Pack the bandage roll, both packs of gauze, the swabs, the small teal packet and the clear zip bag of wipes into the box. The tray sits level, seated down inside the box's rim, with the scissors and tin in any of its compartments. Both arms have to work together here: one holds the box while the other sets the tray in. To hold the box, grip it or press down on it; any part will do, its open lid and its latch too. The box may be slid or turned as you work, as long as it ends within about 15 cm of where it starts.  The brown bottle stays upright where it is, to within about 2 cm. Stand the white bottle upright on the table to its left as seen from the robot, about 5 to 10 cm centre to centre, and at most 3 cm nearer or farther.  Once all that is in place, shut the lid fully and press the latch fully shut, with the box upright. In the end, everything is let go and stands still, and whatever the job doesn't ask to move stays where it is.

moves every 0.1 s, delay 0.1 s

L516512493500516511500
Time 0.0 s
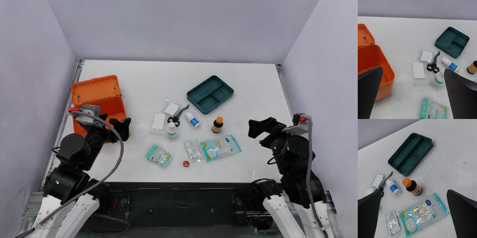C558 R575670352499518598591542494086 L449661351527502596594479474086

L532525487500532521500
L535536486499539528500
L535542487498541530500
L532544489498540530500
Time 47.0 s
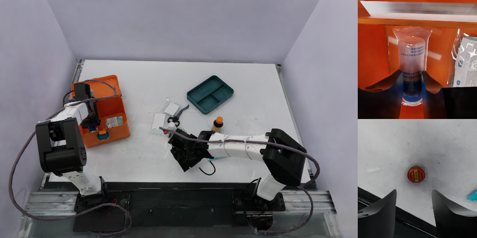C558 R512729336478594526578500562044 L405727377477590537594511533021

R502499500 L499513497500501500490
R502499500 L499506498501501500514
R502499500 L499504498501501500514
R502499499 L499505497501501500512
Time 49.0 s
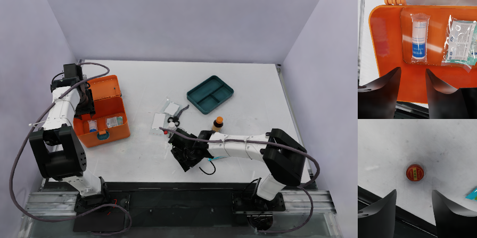C558 R513728336479594525578500563044 L405700376478591534594511531033

L505466502503499500500
L506481498
L506492495
L506494495
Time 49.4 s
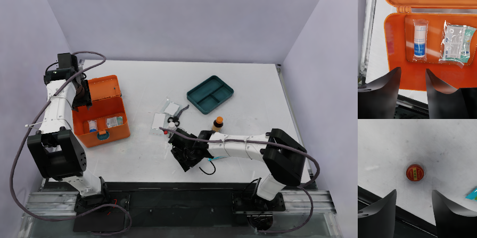C558 R513728336479594525578500563044 L405690378477590538594511532033

L506493497
L506493498
L505493499
L502495500
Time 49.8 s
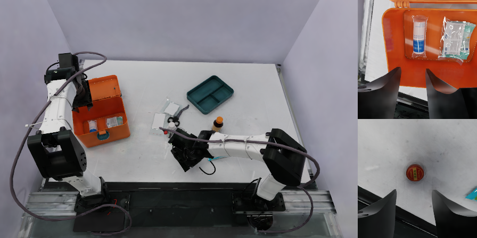C558 R513728336479594525578500563044 L406690377478590536594510532033

L500497499
L499498499
hold
L499498500
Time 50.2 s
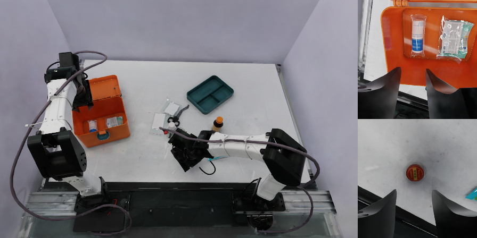C558 R513728336479594525578500563044 L407689377478591536594510532033

L499498501
L499498501
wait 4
R495502504501500501500
R490505508501500502500
R489510508
R489516508
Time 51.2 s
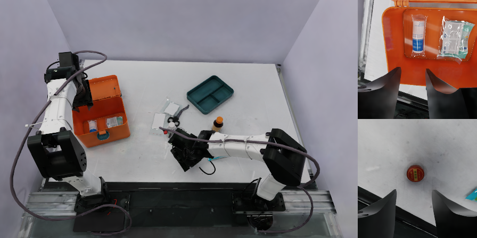C558 R511728337478594526578501563044 L406689377478590536594510533033

R494522505
R499525503
R503524501
R507525499498500497500
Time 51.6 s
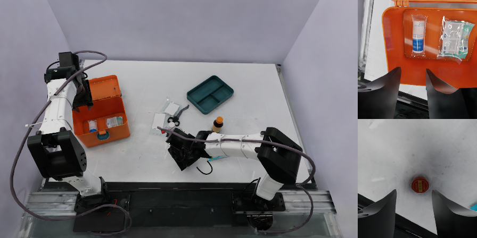C558 R508731338475593528578502563044 L406689377478590536594510533033

R509523497498500495500
R509520497497500495500
R509517497498500496476
R509515497498500496476
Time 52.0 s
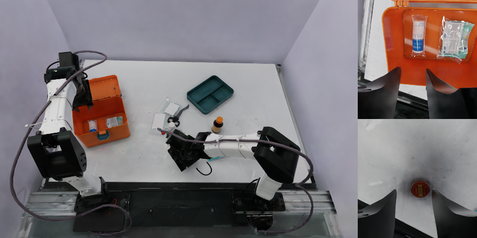C558 R509733338476593527578502563041 L406689377478590536594510533033

R509515497498500496483
R509515497498500496500
R509515497498500496500
R509514497498500496500
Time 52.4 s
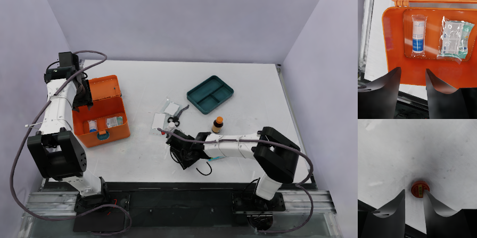C558 R509733338476593527578502563020 L406689377477590536594510533033

R509514497498500496500
R516507494496500493500
R523501490495500490500
R523485489494500489500
R522468490495500490500
R511457496498500495500
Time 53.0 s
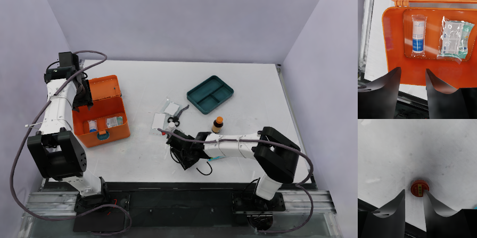C558 R513732336483596524578498563020 L406689377478590536594510533033

R493447505502500504500
R491459506503500505500
R496475504502500503500
R503489500
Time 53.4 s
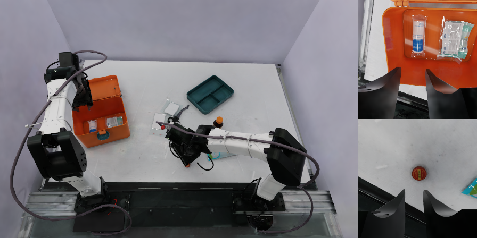C558 R510721338479594526578500563020 L406689377477590537594510533033

R505493499
R503493500
R502493501
R501493501
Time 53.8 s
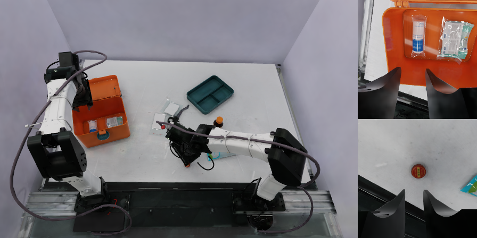C558 R511721337480595525578500563020 L406689377477590537594510533033

R500493502
R499494502
R498496502
R498498501
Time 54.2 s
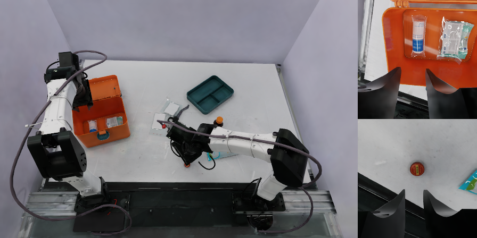C558 R511719338479594526578500563020 L406689377477590537594510533033

R499500501
hold
hold
hold
R493512504501500503524
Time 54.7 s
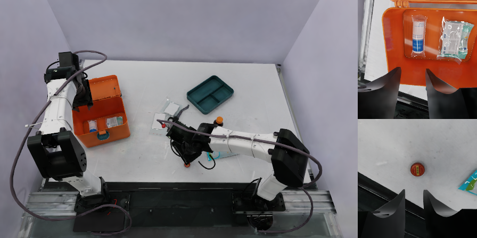C558 R511719338479594526578500563020 L406689377477590537594510533033

R487522509503500506524
R490535508502500505517
R497548504500500501500
R503549499
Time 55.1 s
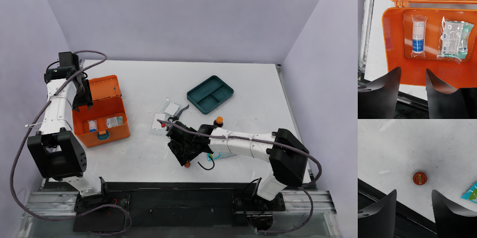C558 R509722340475593528578502563044 L406689377477590537594510533033

R505543497498500497500
R504532496
R503526497499500498500
R505522496
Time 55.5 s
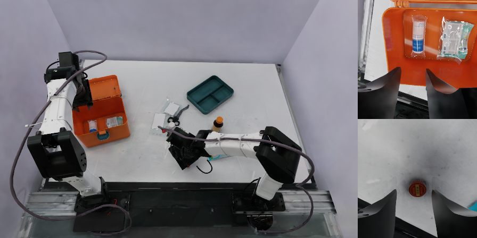C558 R510732339477593527578501563044 L406689377477590537594510533033

R507519495498500497500
R507516495498500497474
R506515495498500497474
R506514495498500497481
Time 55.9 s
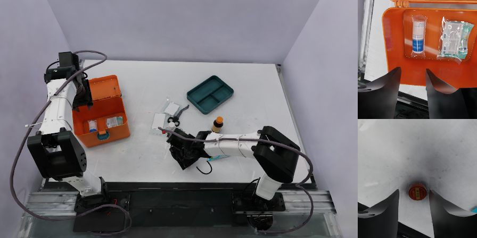C558 R510733339477593527578501563028 L406689377477590537594510533033

R506514495498500497500
R506514495498500497500
R506514495498500498500
R506514495498500498500
R506514495498500497500
R506513495498500497500
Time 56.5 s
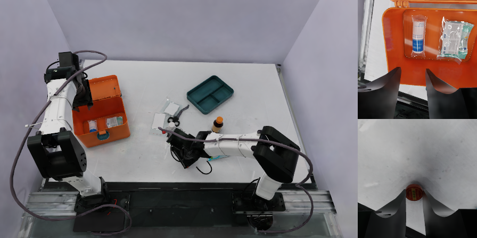C558 R510733339477593527578501563018 L406689377477590537594510533033

R507513495498500497500
R507513495498500497500
R507513495498500497500
R507513495498500497500
R507513495498500497500
R507513495498500497500
R507514495498500497518
R506513495498500497518
R507514495498500497513
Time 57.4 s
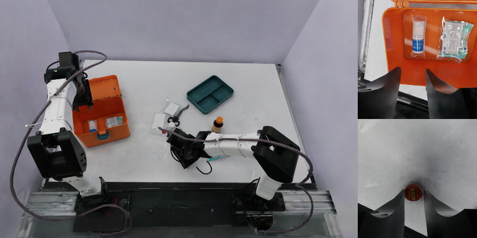C558 R509733340477593528578501563028 L406689377477590537594510533033

R508514493497500497500
R508513493497500496500
R508513493497500496500
R509513492497500496500
R510512491497500496500
R510512491497500496500
R511512491497500496500
R511512492497500496500
R511512492497500496500
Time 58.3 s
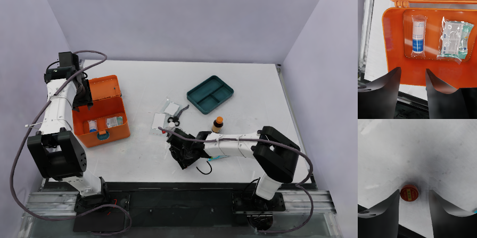C558 R509733340476593528578501563035 L406689377477590537594510533033

R511512492497500496500
R510512491497500496500
R511512491497500496500
R511512491497500496500
R511512492497500496500
R511512492496500496500
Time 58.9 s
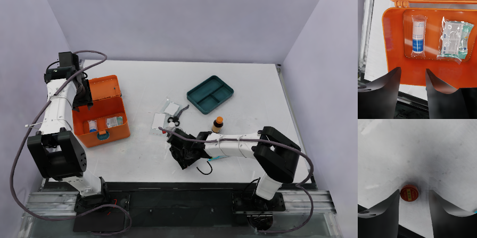C558 R509733340475593529578501563035 L406689377477590537594510533033

R511512492496500495500
R510504492496500495500
R508495493496500495500
R503494490496500495510
R497493487497500496510
R494495490497500497508
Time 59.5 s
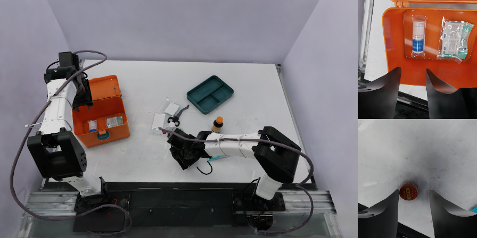C558 R511733339479594527578500563045 L406689377477590537594510533033

R493496493
R495500497
R495502499
R494504500500502502500
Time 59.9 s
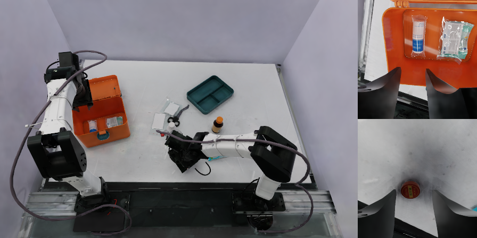C558 R511735337481595525577499564045 L406689377477590537594510533033

R494506500501502503500
R494503500501502503500
R494503500501502503500
R495503499500502502500
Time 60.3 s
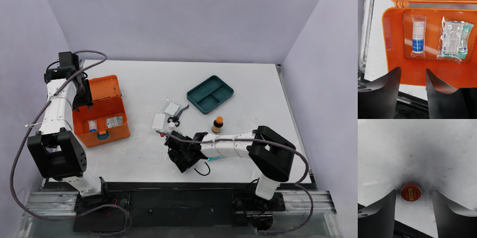C558 R510735337481595525577499564045 L406689377477590537594510533033

R497503499
R497503499
R497503498
R497503498
R497503498
R498503498500501501471
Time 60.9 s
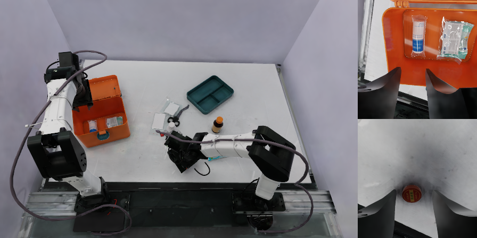C558 R510735338480595525577499563045 L406689377477590537594510533033

R498503498500501501471
R500503499500501500479
R502503498499501499492
R502503498499501499492
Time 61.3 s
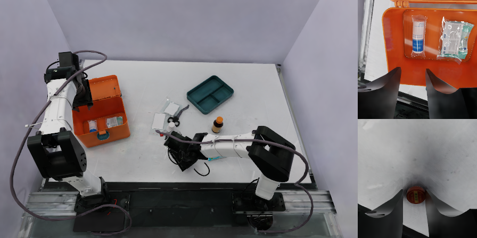C558 R508735338479594526578500563025 L406689377477590537594510533033

R502503498499501499492
R509496495498501496490
R515489492496500493490
R516474491496500493490
R515459492496500493490
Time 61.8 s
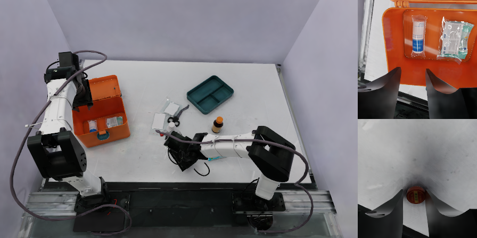C558 R509735337480595525578499563025 L406689377477590537594510533033

R502447498500500499490
R487438506504500507490
R487449506504500508490
R493465503503500506490
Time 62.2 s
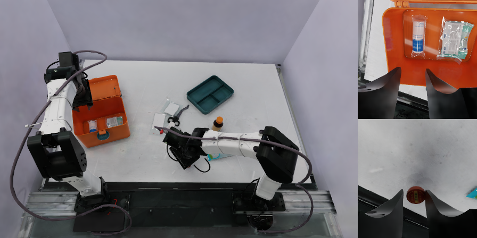C558 R510726337483595524578498563025 L406689377477590537594510533033

R500478500
R501482499
R500482500
R500482500
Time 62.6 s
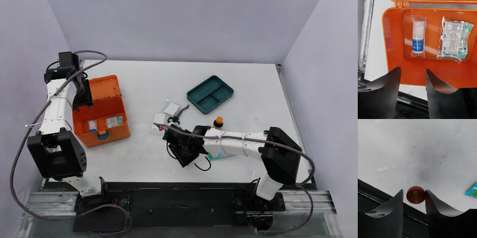C558 R509723337481595525578499563025 L406689377477590537594510533033

R498483501
R497485502
R497491502
R499498500
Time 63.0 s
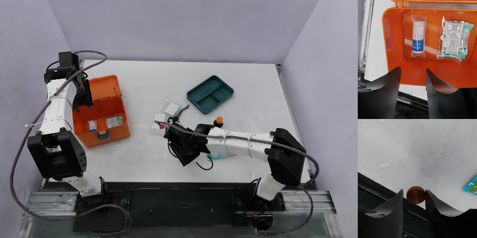C558 R509719337479594526578500563025 L406689377477590537594510533033

R501502500
R500502500
R500502500
R500502500
R500502500
R500502500
R500502500
R500502500
R500502500
R500502500
hold
R500502500
R500502500
R500502500
R500502500
R508501518499504499490
R516500535499507499490
R524499555499513499490
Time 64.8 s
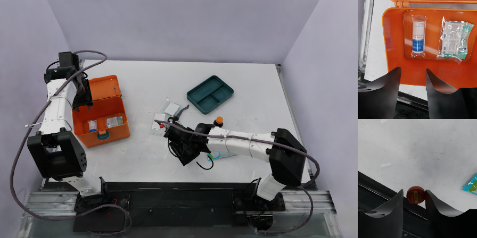C558 R510719340480594526580500560025 L406689377477590537594510533033

R527496567500515499490
R526494568500515500490
R527495566499514499490
R529497563498515499490
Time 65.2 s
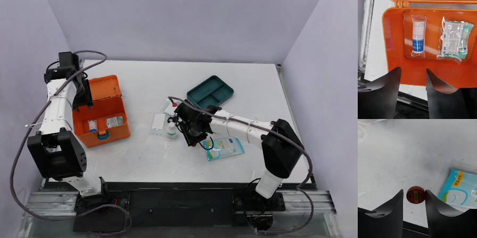C558 R518719360486594530590500543025 L406689377477590537594510533033

R530498562497515498490
R531499561497515498490
R531499560496515498490
R532499558496515498490
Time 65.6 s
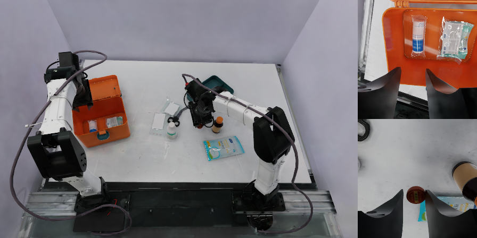C558 R526719382492594532597500524025 L406689377477590537594510533033

R533499557495516498490
R531500561498516499490
R529501566500517500490
R521514554502515501490 L500500501
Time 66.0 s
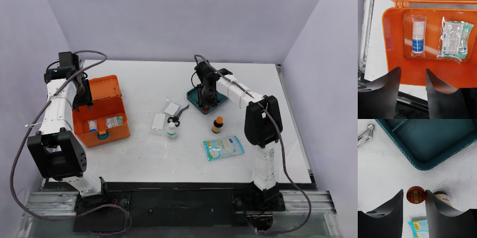C558 R534719404498594533600500506025 L406689377477590537594510533033

R514525540503513501490 L500500503502500500500
R508534515501508500490 L521502501504506500540
R503534508501503500490 L541504499506512499540
R502531501500501499490 L562507493507518499540
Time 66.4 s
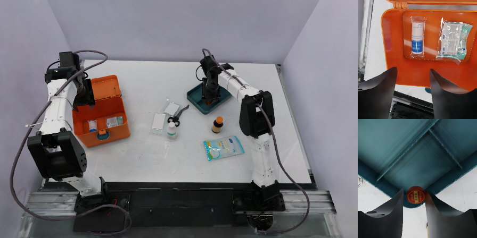C558 R539727416501594534600501494025 L411689378479589540595510528072

R503528498499500498490 L570508489507520498515
R503520497498500498490 L571509490508520498510
R503513496 L571511491507519498500
R503507498499500499514 L570513491507519498500
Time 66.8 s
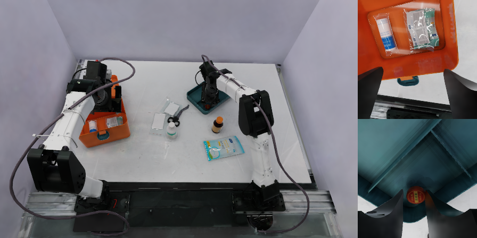C558 R539733415502594533600501494025 L435690374492587549600507503085

R503506498499500499514 L569513491507519498500
R504505494497500498512 L568512492507519498500
R506506489495500497500 L569511492508519498500
R508488485493500496500 L570511493508519498500
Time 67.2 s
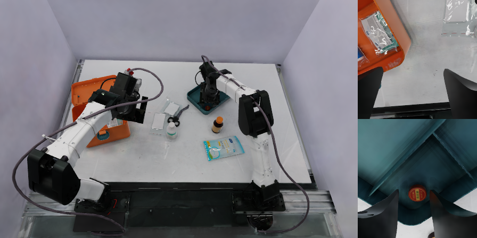C558 R539733415501594533600501494038 L459693370507584554597506478085

R509470483492500496500 L570512492508519499500
R510448487497499497500 L570514493508519499500
R511431495504498499500 L571517494507519500500
R525435486507498500500 L571520493506520500500
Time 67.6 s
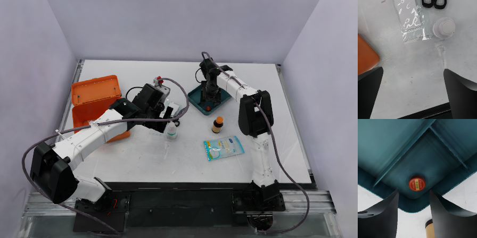C558 R540727413503595530600499494038 L479694366522579557590506457085

R537437478511497501500 L571519493506521500500
R552448466510496500500 L572515494507522500500
R560462460508496499500 L575510494509523499500
R558473460506495499500 L578506495509523498500
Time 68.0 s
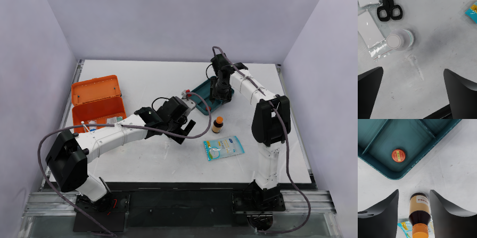C558 R553711403503593536600500493038 L504701360535578552576509435085

R555480457504495500500 L579505494509524497500
R551482458503495500500 L579506494509525497500
R549481459504495500500 L580507492509526497500
R540482467504496500500 L583510491510528495500
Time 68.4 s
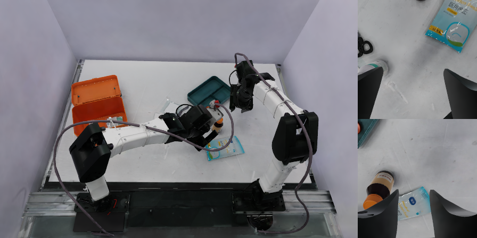C558 R572706389504593537600499492038 L526704357547574547558514420085

R532486473504497500500 L587512490510530493500
R518491484503497501500 L574526493511531492500
R508497490501497501500 L561538496511531492500
R501499496501497501500 L530550497506522497500
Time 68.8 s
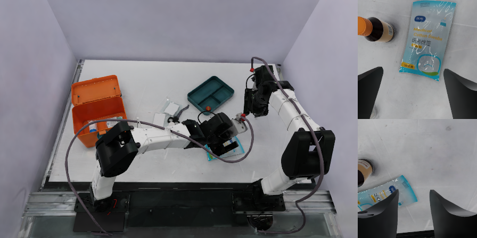C558 R580703383505592540600499490038 L548711354563568538535519408085

R499499497500497501500 L506559497502513503500
R500499498501497500500 L495547497499506504500
R500499498501497500500 L496530498499504502500
R500499498 L501514500
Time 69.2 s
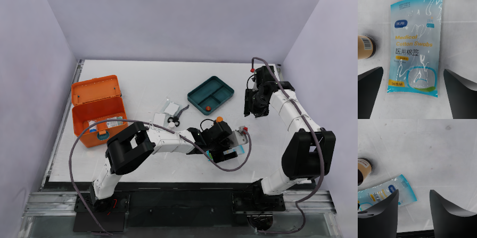C558 R580703383504592540600499491038 L549723353564570532526521406085

R500498499 L502508501
R500497500 L500509501
R501498501 L499511500
L498511500
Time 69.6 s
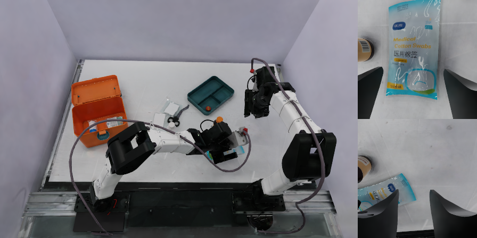C558 R580703382503591541600499494038 L550723353566568532524521405085

L497510501
L497507502
L498503502
hold
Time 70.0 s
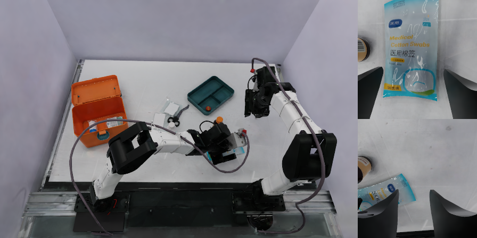C558 R580703382503591541600499493038 L550725353565569531523520405085

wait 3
L504503501501501499500
L508507502501502498500
L507513502
L504518501501500499500
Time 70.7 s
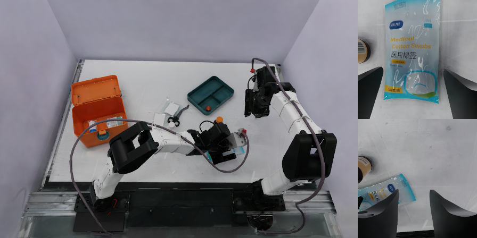C558 R580702382503591541600499493038 L551727354566569530522520405085

L501517500500500500500
L499515500
L500509500500500500500
L498508499
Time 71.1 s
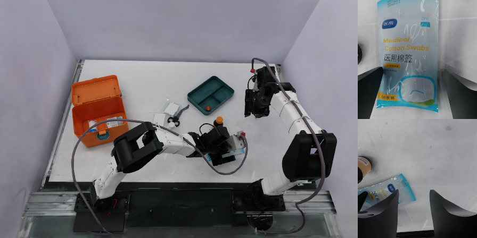C558 R580702382503591541600499493038 L551731354567568530522520405085

L496508502
L494508506499500503500
L493509506497501503500
L493510505496501503500
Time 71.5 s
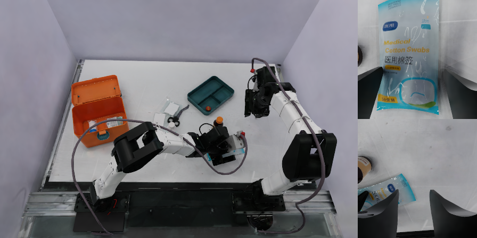C558 R580703382503591541600499493038 L551731354568567530522520405085

L493512503488501502500
L494514500481501501500
L494515504478500500500
L492515507478499500500
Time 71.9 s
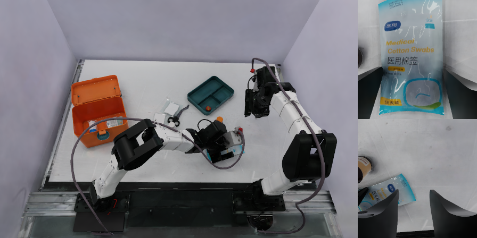C558 R580703382503591541600499493038 L551732356570568522521511403085

L492512506485498502500
L492510505492497504500
L494509500495498505500
L494508497496498505500
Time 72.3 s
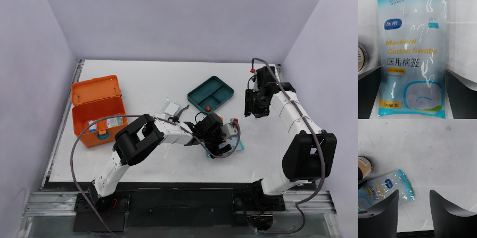C558 R580703382503591541600499493038 L550733360572567516522500402086

L495508497496499505482
L494508497496499505482
L495508497496499505485
L495508497496499504486
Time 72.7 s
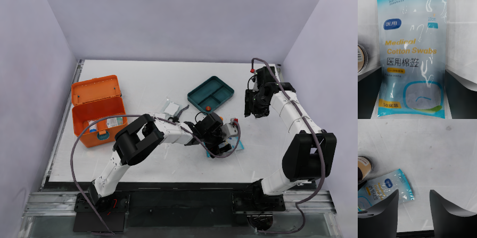C558 R580703382503591541600499493038 L550733360572568516522500402083

L494508497497499504486
L489504494497498507490
L483499492497498510490
L482481490496498511490
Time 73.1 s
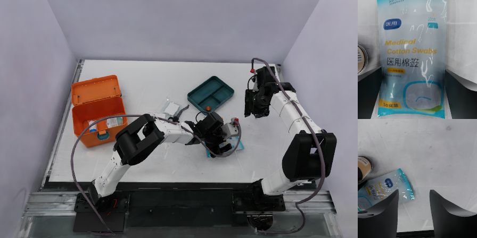C558 R580703382503591541600499493038 L550733360571569515522499402083

L480463489496499511490
L483442490497499508490
L488426491499499504490
L504415500504499495490
